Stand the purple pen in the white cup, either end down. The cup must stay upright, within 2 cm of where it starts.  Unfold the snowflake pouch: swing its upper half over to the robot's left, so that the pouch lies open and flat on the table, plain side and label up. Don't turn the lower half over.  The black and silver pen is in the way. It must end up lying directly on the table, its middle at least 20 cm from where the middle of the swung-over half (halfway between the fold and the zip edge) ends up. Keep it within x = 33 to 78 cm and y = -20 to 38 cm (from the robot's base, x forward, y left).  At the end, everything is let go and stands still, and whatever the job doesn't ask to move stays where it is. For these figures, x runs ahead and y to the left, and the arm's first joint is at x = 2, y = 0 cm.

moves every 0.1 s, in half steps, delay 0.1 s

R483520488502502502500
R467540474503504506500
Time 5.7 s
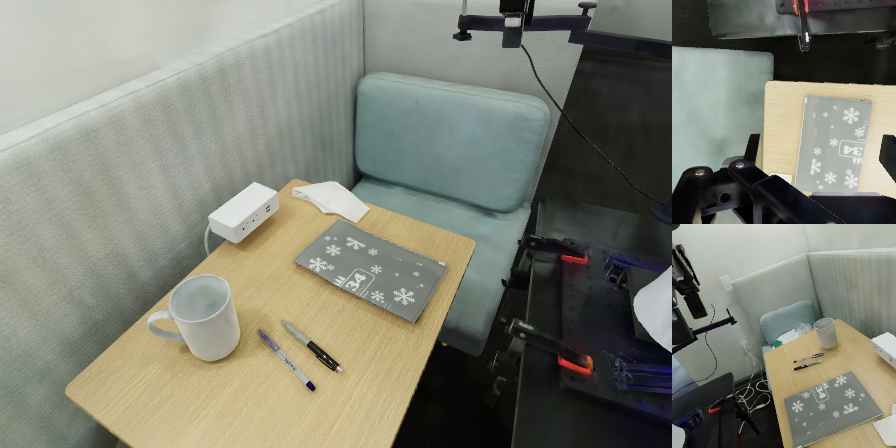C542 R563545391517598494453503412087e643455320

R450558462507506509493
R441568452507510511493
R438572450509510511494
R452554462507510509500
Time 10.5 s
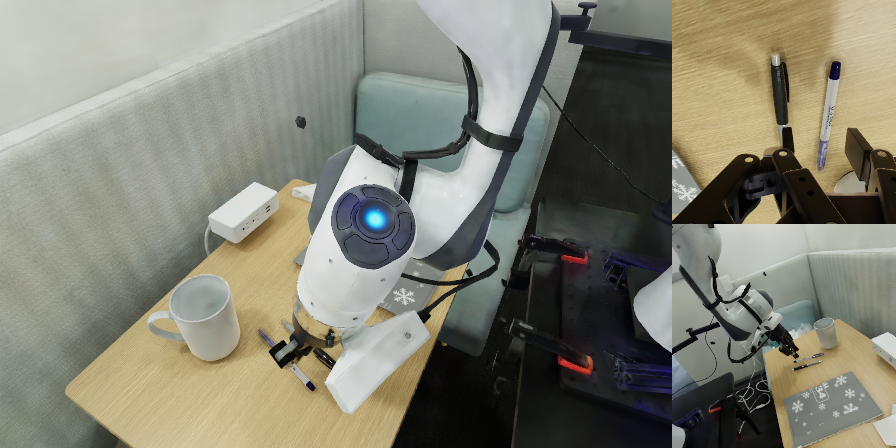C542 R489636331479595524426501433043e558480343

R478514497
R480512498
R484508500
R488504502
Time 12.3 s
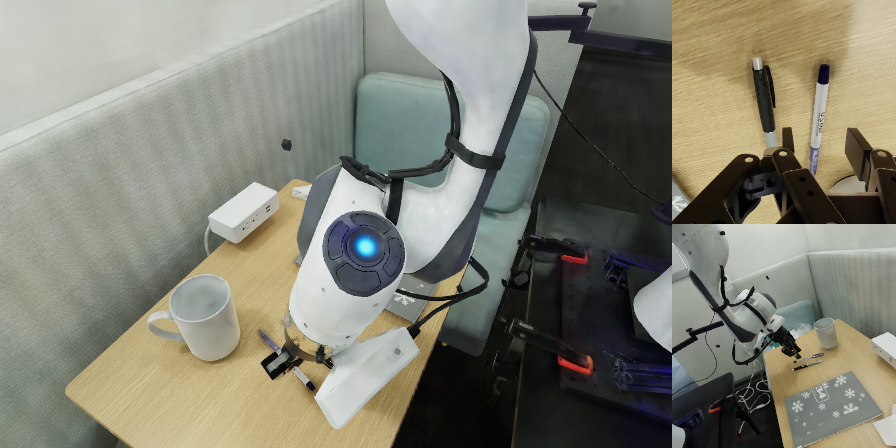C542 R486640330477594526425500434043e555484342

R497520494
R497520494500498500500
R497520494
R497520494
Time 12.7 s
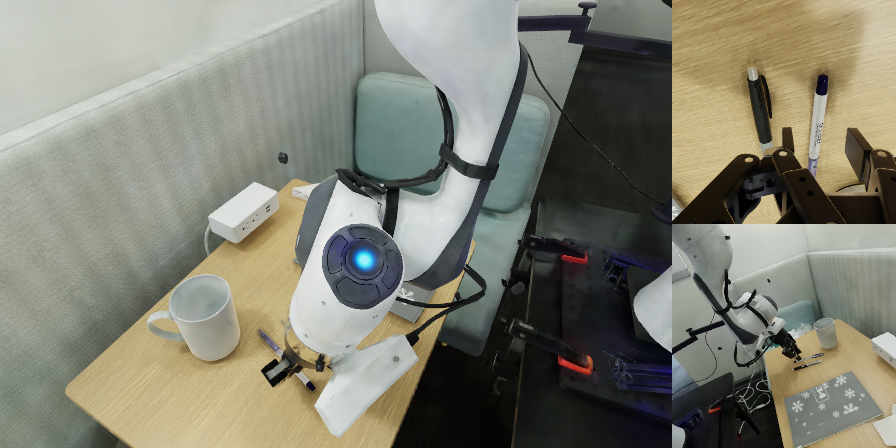C542 R486644329477594526426501433043e553487342

R497520494
R497520494
R497520494
R497516496
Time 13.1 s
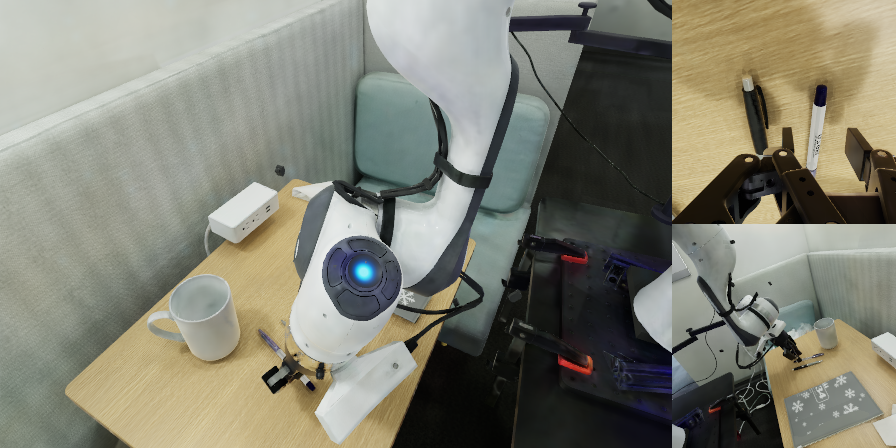C542 R486647328477594526426501433043e551489341

R499514496
R498512498
R498510498
R498510500
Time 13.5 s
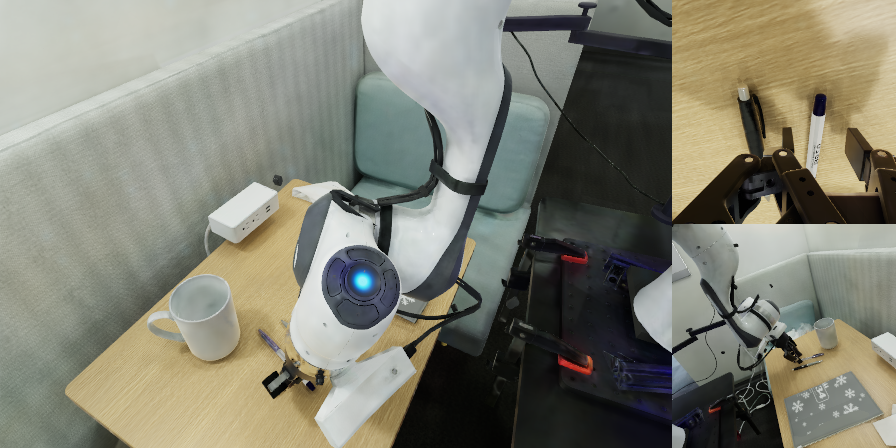C542 R486649328477594526426501433043e550490341

R498510500
R500510500
R500512498
R500512498
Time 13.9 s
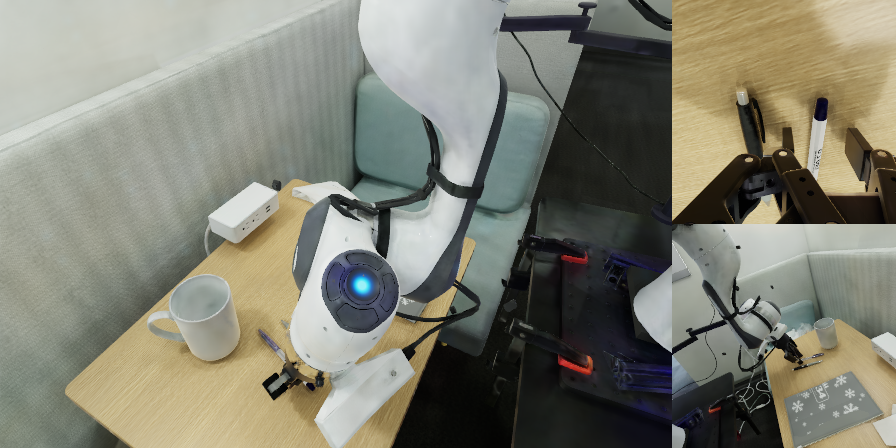C542 R486650328477594526426501433043e549492341

R498512498
R500514498
R500518498
R502520498
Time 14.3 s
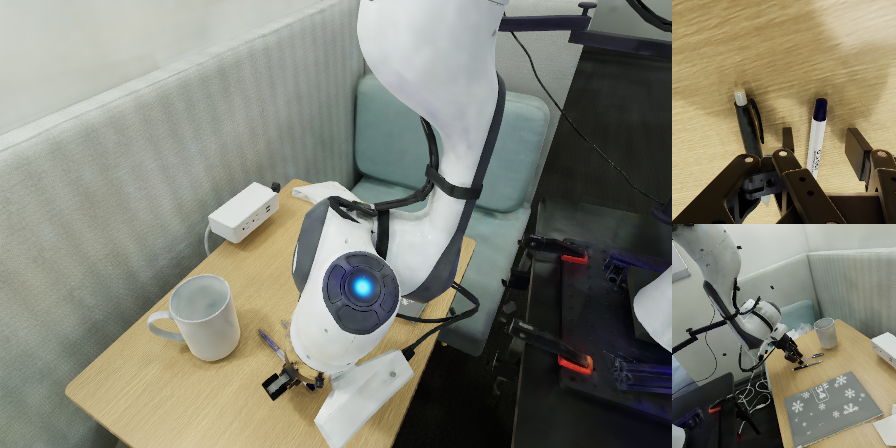C542 R485650328477594526426500433043e549492341

R502524496
R500500500500500500500
hold
hold
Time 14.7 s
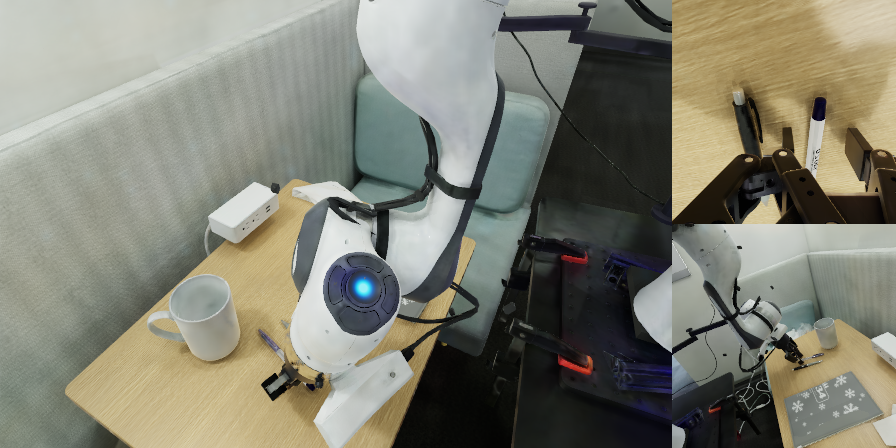C542 R485650328476594526426500433043e549492341

hold
R500502500500500500474
R500502500500500500474
R502504500500500500460
R506502501500500498469
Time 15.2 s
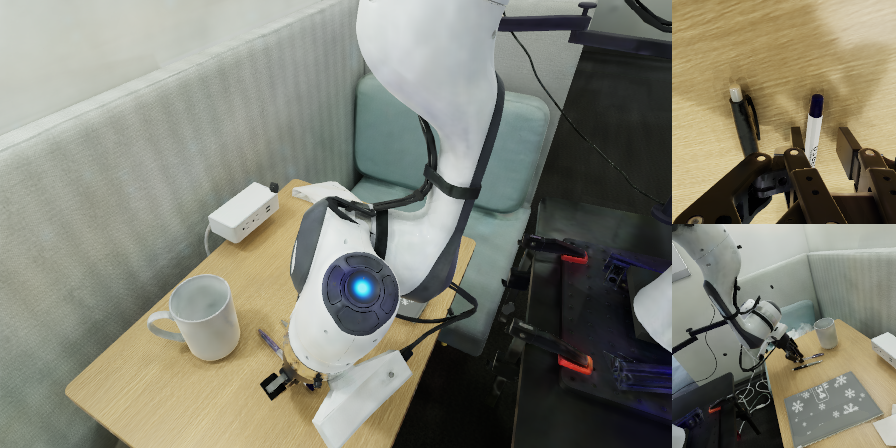C542 R484650328476593526426500433030e549492341

R510498499500500498479
R510498499500500498489
R508482499498500498491
R508466499498500498491
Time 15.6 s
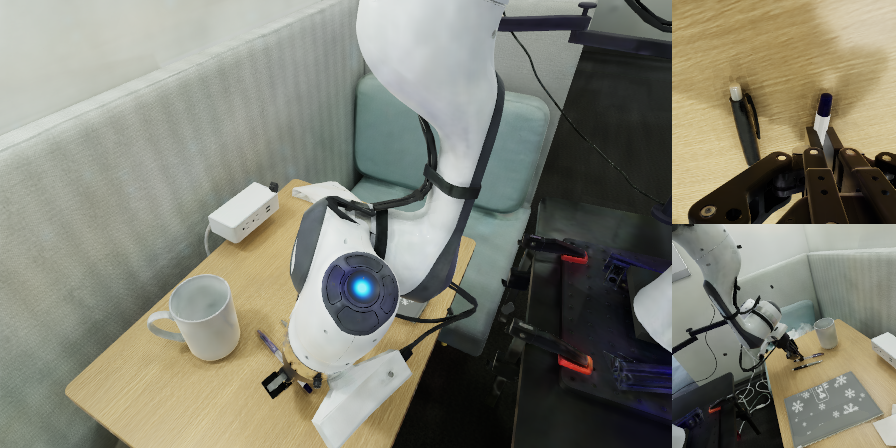C542 R484650328476593527426500433008e549492341

R510426499498500498491
R510386499
R514394498
R520416500
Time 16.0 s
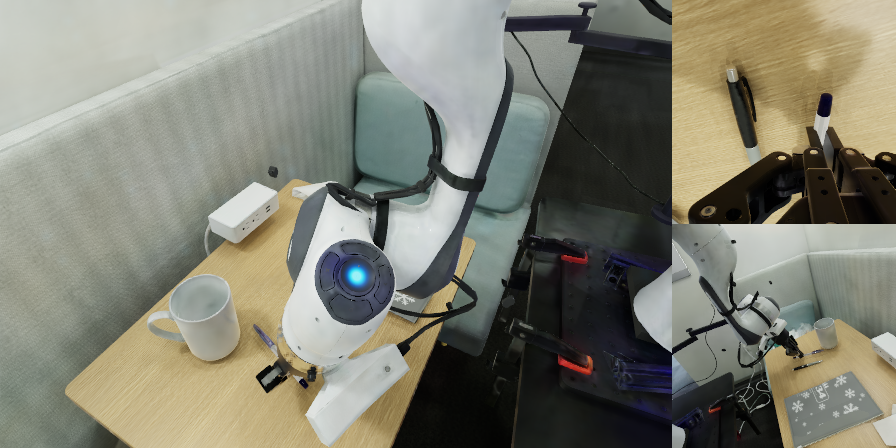C542 R483644328475593527425499433008e551488340

R526450503
R530476504
R526488501499498494491
R522490501
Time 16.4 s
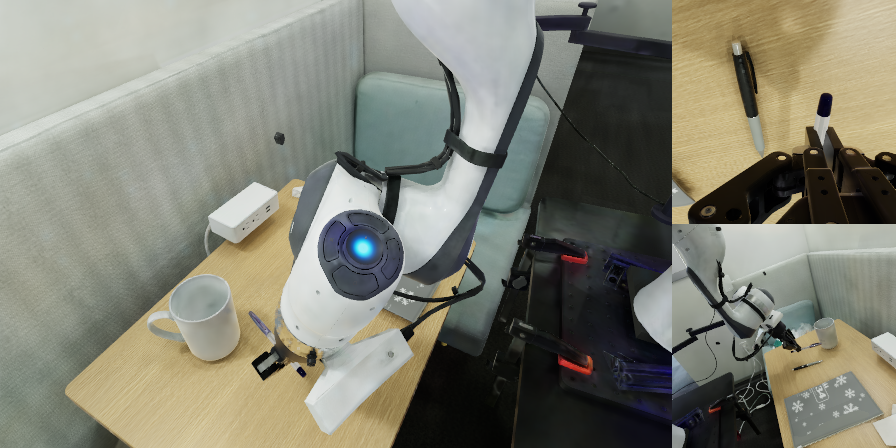C542 R483637328475593527426499433008e556482340

R516486500
R508486501
R504488500
R500494498
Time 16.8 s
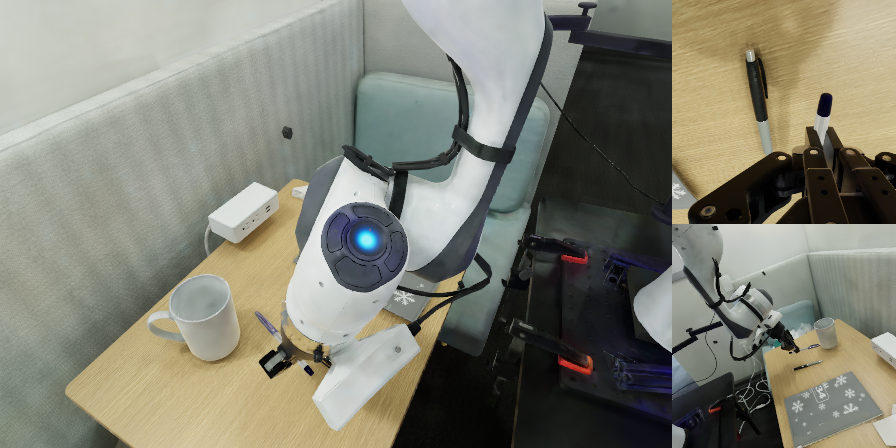C542 R485636328477594526426500433008e557481341

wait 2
R498504500
R498504500
R498504500
R496488500492506499491
R494472501484512496491
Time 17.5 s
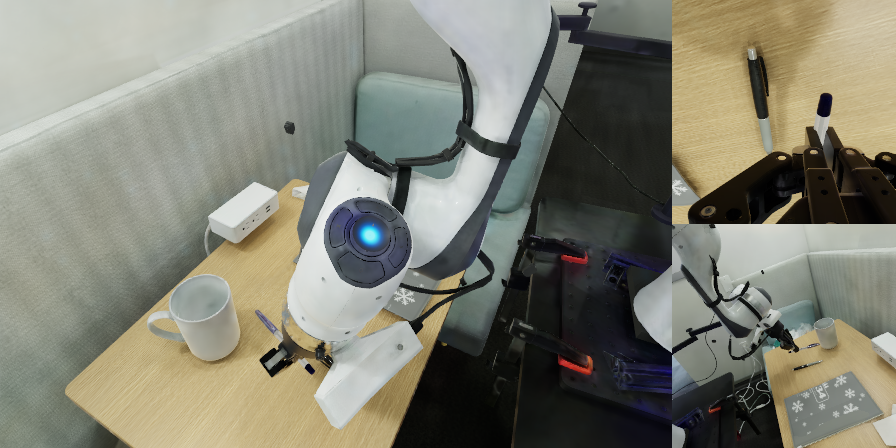C542 R486635328477594526426500433008e558480341

R488446501470520494491
R486422502462526495491
R487408504458528495491
R491402505456530495491
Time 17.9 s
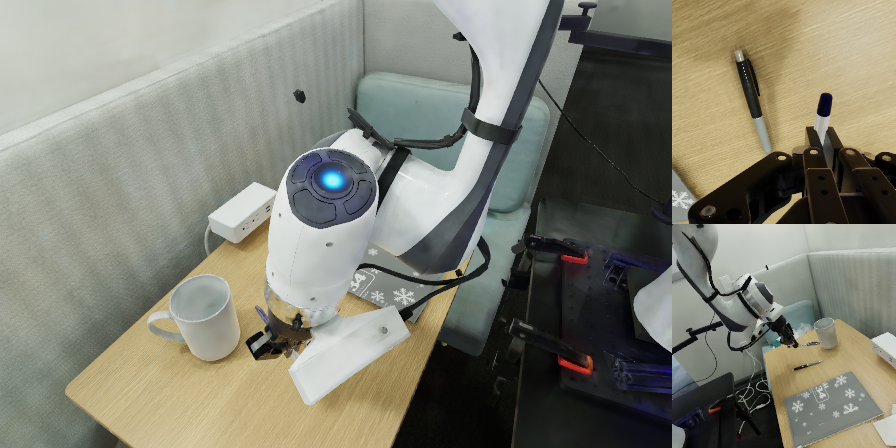C542 R483629328483597515418495442008e561477346

R496402503456530495491
R496404501456530495491
R496408501459530493491
R496410503459530491491
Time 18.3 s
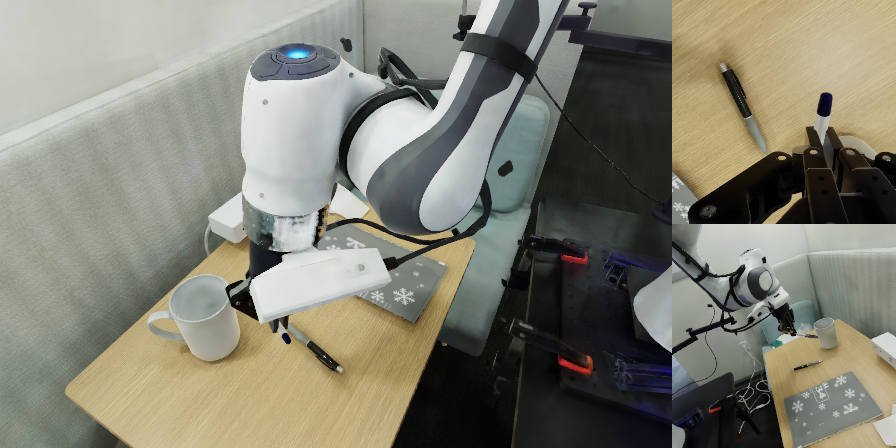C542 R481614328487599494410486459008e571472354

R485418504459530491491
R475424507459530491491
R456436511457530491491
R438444511455532492491
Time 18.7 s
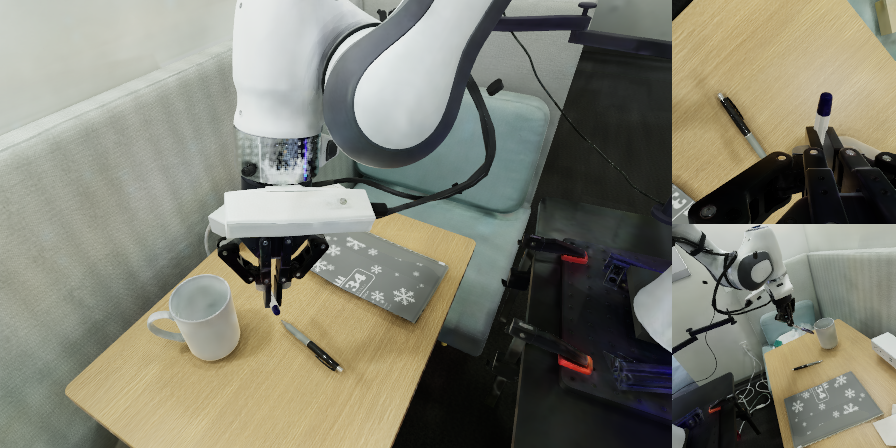C542 R480602329490596475404484478008e578469361

R418454510453532492491
R404464510449534492491
R398468512447534491491
R394470513446534493491
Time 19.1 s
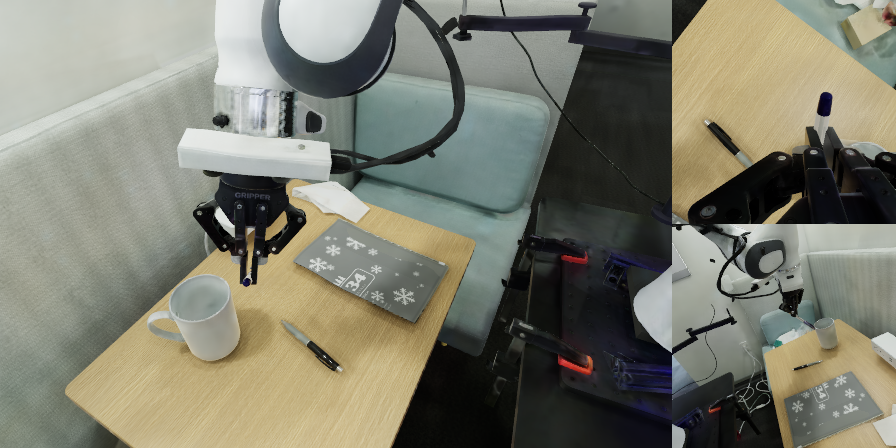C542 R474596331489591460401485494008e580471367

R393470515446534493491
R393470517447536491491
R393472517447536489491
R395476521447538489491
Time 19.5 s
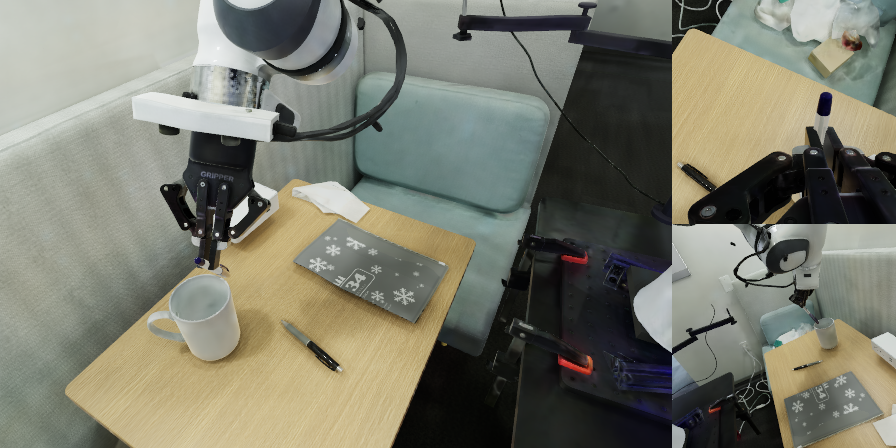C542 R460591333483578440402490515008e576482377

R417516520457530491491
R439554521469522492491
R458574515479514491491
R470592516487510492491
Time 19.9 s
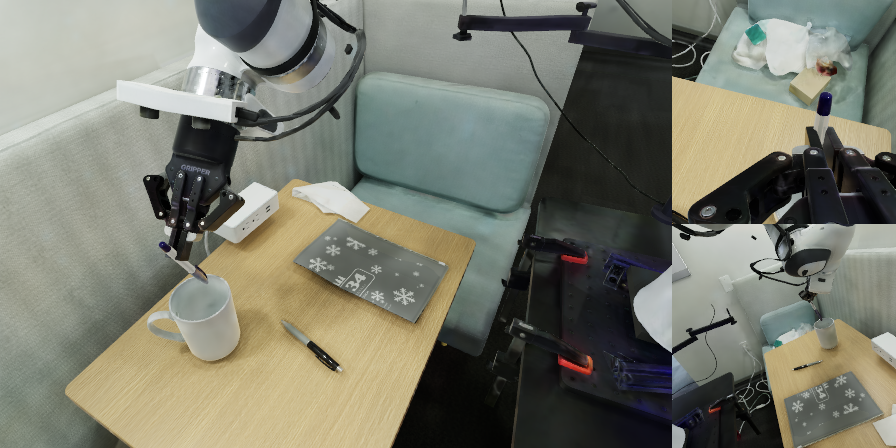C542 R451591336477568430404496527008e573492383

R476598517493508495491
R479594520496506498491
R479590522
R479580522
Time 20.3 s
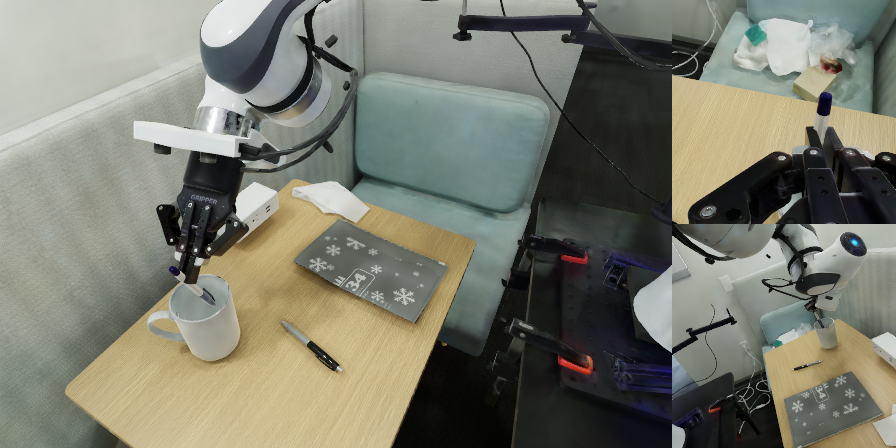C542 R451603336477564426405500530008e569501386

R479572522
R479564520
R482550518
R482546518
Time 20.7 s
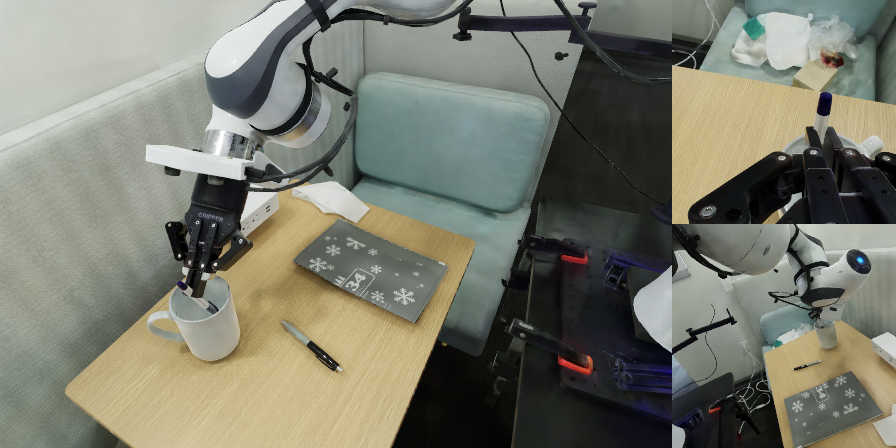C542 R450612337477563426405501530008e567507387

R484542516504504499491
R486542518506504499491
R486542516506504499491
R486542516504502499491
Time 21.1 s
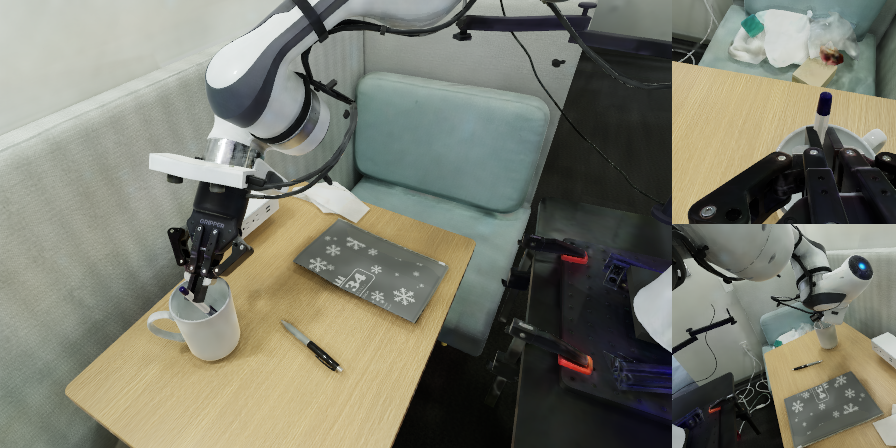C542 R450615338477563426405501530008e566510388

R488544517
R488540517
R488534517504504499521
R488528515504504497521
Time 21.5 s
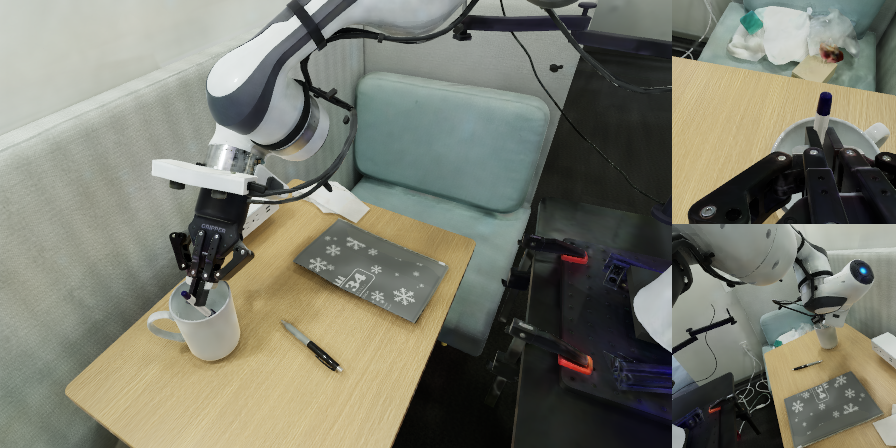C542 R450618338476562426405500530008e565511387

R488526515506502497521
R488524515506502497512
R490524515506502497500
R493522511
